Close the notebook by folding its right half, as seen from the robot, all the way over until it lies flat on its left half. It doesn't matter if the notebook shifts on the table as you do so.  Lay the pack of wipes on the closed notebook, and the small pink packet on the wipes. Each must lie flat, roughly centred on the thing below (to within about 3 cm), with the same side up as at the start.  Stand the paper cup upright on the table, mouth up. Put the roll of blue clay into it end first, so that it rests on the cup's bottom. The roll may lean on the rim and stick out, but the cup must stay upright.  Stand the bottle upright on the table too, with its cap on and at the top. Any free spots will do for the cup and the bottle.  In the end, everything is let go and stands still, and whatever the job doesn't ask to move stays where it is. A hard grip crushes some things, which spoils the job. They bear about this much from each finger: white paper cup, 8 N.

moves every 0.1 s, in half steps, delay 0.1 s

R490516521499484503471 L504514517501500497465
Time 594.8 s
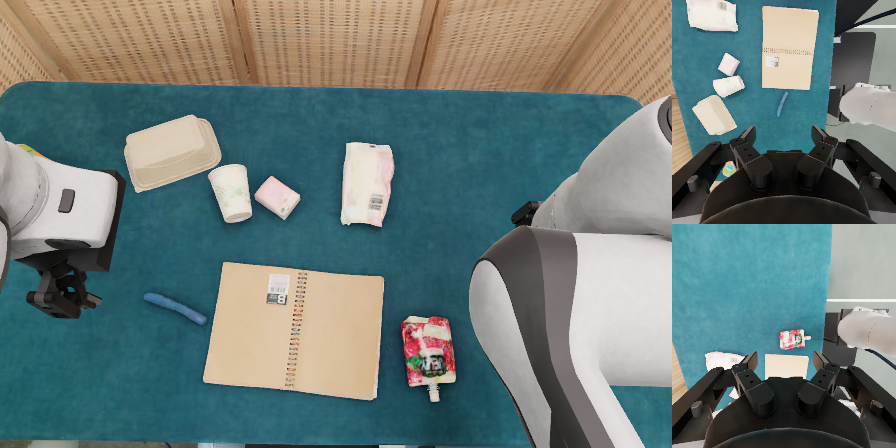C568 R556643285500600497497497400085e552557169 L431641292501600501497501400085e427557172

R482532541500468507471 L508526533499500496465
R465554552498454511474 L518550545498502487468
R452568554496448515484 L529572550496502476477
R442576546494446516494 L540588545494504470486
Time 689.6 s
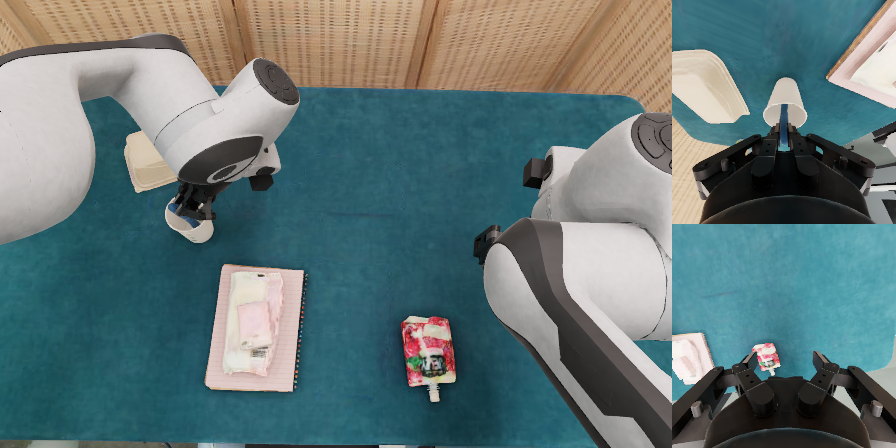C568 R565662297500600500598500481084e561551188 L437687331444582487530506405010e426563255

hold
hold
hold
hold
L500500500499500498520
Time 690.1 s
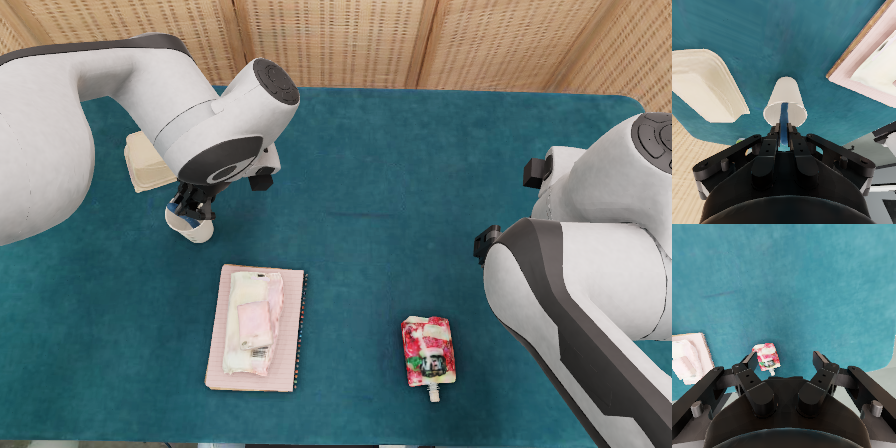C568 R565662297500600500598500481084e561551188 L437687331444582488530506405010e426563255

L500500500499500498520
L500500500499500498520
L502500499500500500511
hold
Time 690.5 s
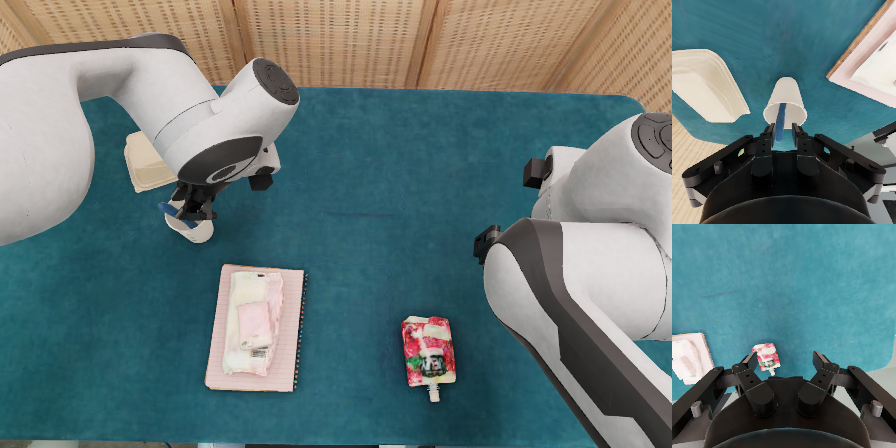C568 R565662297500600500598500481084e561551188 L437687331444582488530506405029e426563255

hold
hold
hold
hold
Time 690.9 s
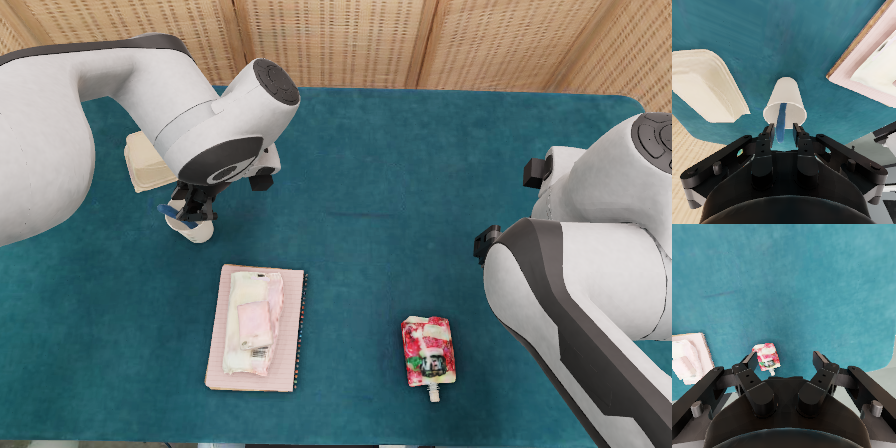C568 R565662297500600500598500481084e561551188 L437687331444582488530506405030e426562254

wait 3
L517474503
L533448507
L550416510497500499540
L560392510497500499540
L554374509496500501540
L548368507493498500540
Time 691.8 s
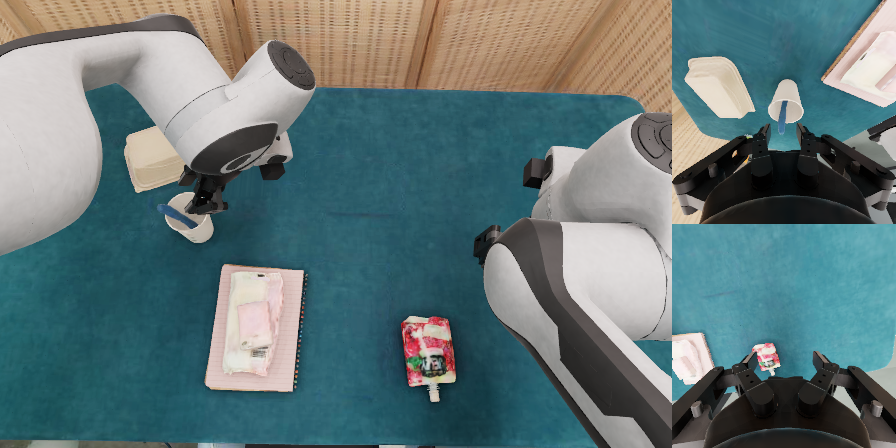C568 R565662297500600500598500481084e561551188 L443677333444582490530509405045e429560251

L530406502493498500536
L516444499492498498527
L507480496491498497519
L503498493489498498510
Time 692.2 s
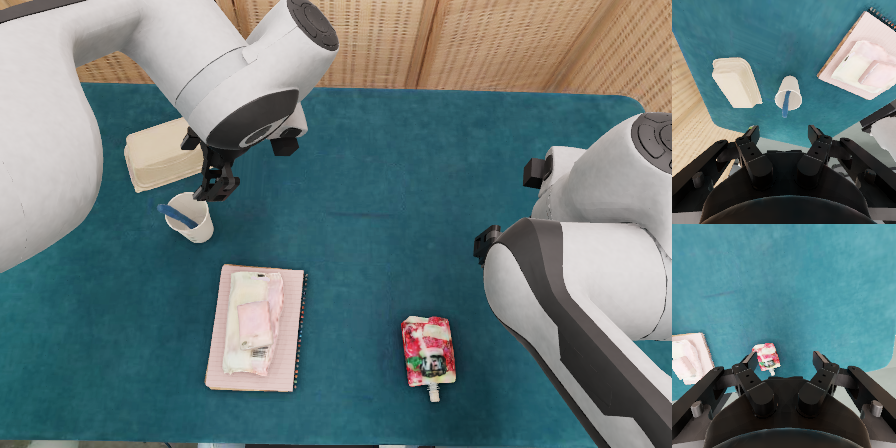C568 R565662297500600500598500481084e561551188 L448663334443582492529511405079e432557245

L503502493489498498500
L503502493489498498500
L503502493489498498500
L503502493489498498500
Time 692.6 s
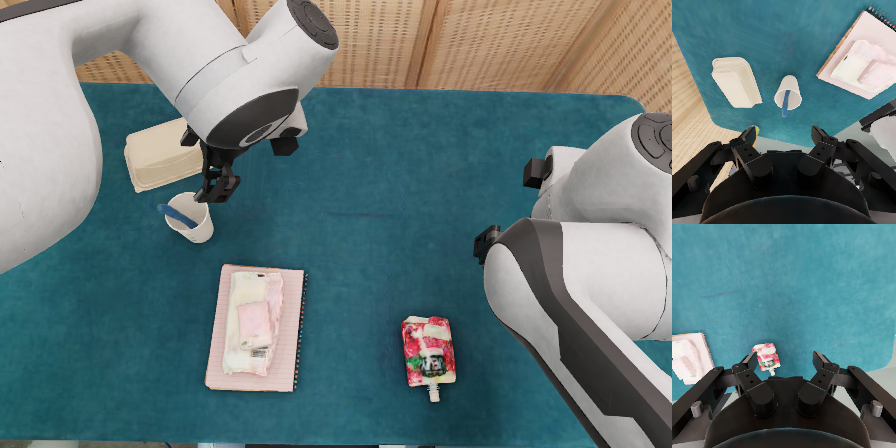C568 R565662297500600500598500481084e561551188 L447662334443582491529510405085e432557245

L506502498491498497500
L506502501492498496500
L506502501493498497500
L506502501493498497500
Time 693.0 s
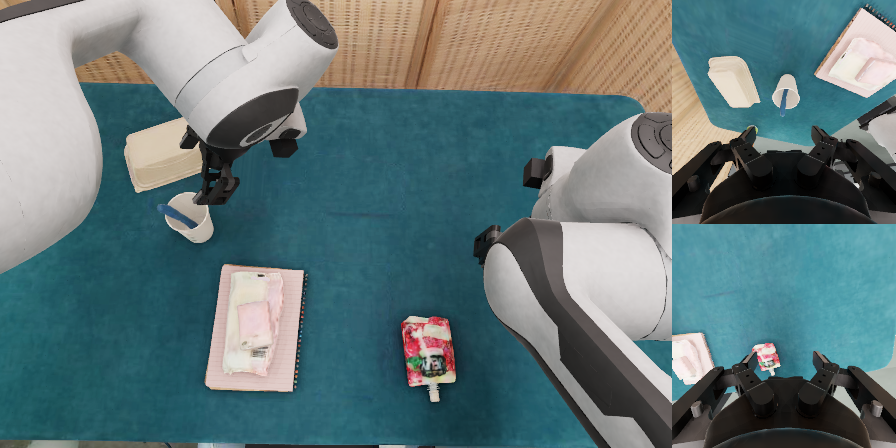C568 R565662297500600500598500481084e561551188 L447663333443582490529509405085e432557245

L506502501493498497500
L506502501493498497500
L506502501493498497500
L506502501493498497500
L505502504495498496500
L505502504
L504500502
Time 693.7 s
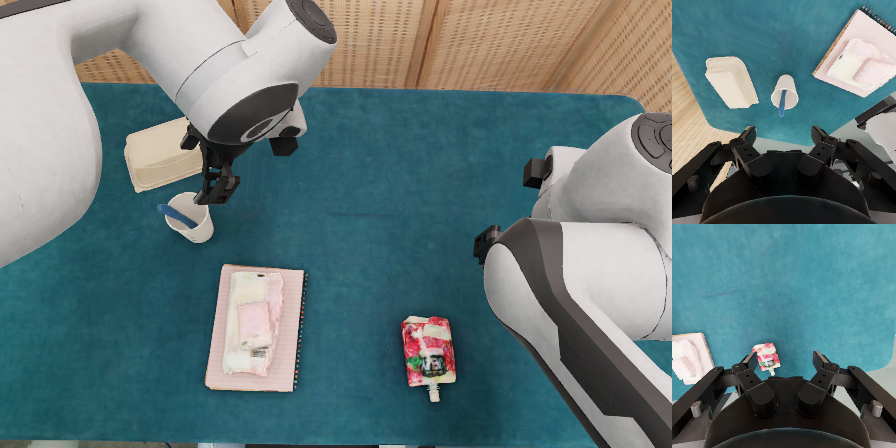C568 R565662297500600500598500481084e561551188 L448663333444582488530507405085e432558246

hold
hold
hold
hold
hold
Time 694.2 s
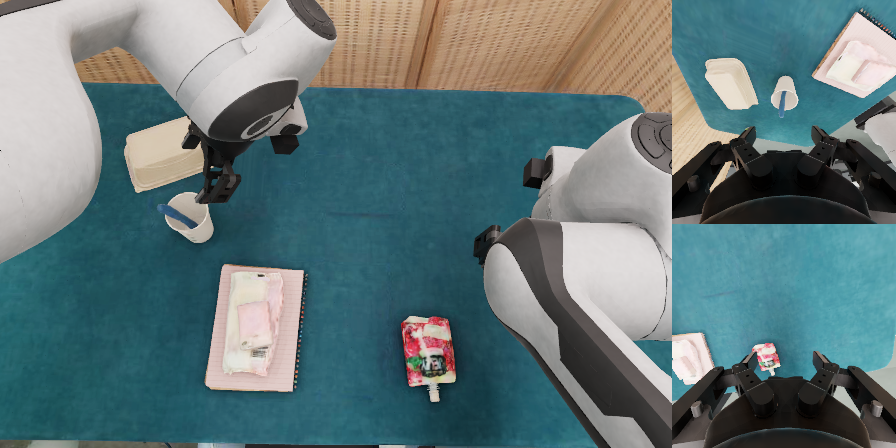C568 R565662297500600500598500481084e561551188 L448663334444582487530506405085e432558247

hold
hold
hold
hold
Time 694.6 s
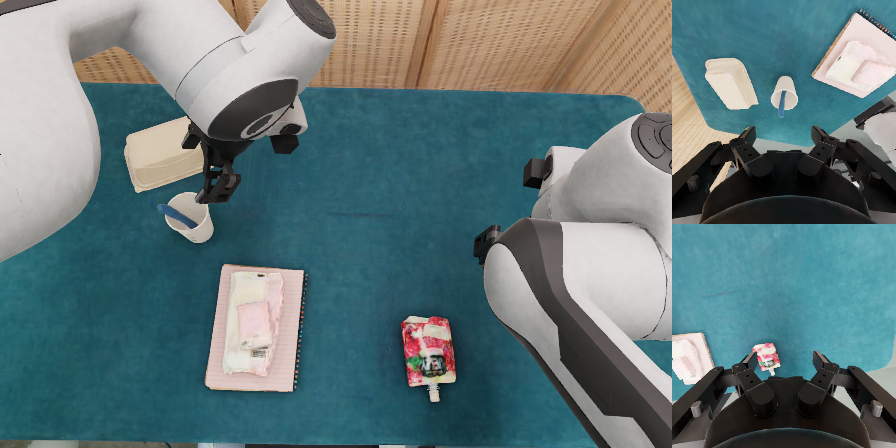C568 R565662297500600500598500481084e561551188 L448663334445582487530506405085e431558247

hold
hold
hold
hold
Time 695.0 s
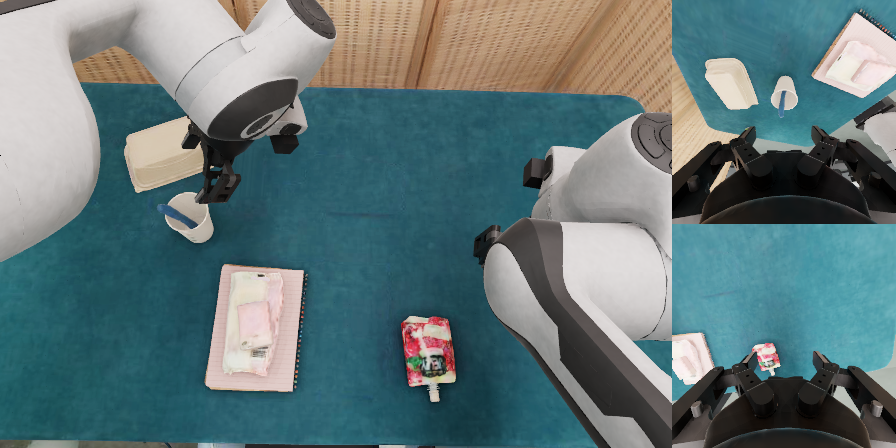C568 R565662297500600500598500481084e561551188 L448663334445582487530506405085e431558247

hold
hold
hold
hold
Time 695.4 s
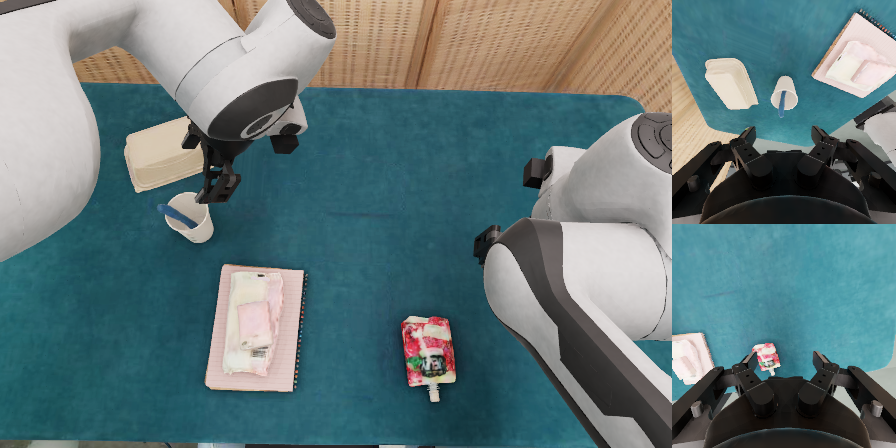C568 R565662297500600500598500481084e561551188 L448663334445582487530506405085e431558247

done
